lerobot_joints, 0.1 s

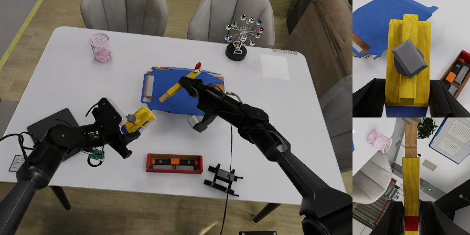R joints 21 94 -73 -75 -30 -48, 424 -12 299, 64 74 -18, -27 45 85, 13. L joints -8 79 -54 -54 43 74, 321 138 207, 54 -58 -61, -76 -64 -6, 40. Camera 6 47 814, 51 -6 -86, 3 -100 9
{"right_j1.pos": 21.2, "right_j2.pos": 94.4, "right_j3.pos": -72.9, "right_j4.pos": -75.0, "right_j5.pos": -30.0, "right_j6.pos": -48.0, "right_grip.pos": 15, "left_j1.pos": -7.9, "left_j2.pos": 79.4, "left_j3.pos": -54.1, "left_j4.pos": -53.5, "left_j5.pos": 42.9, "left_j6.pos": 74.4, "left_grip.pos": 45}

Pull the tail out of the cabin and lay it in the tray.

{"right_j1.pos": 21.1, "right_j2.pos": 94.3, "right_j3.pos": -72.9, "right_j4.pos": -74.9, "right_j5.pos": -30.2, "right_j6.pos": -47.9, "right_grip.pos": 0, "left_j1.pos": -7.7, "left_j2.pos": 79.5, "left_j3.pos": -54.4, "left_j4.pos": -53.7, "left_j5.pos": 42.3, "left_j6.pos": 73.6, "left_grip.pos": 0}
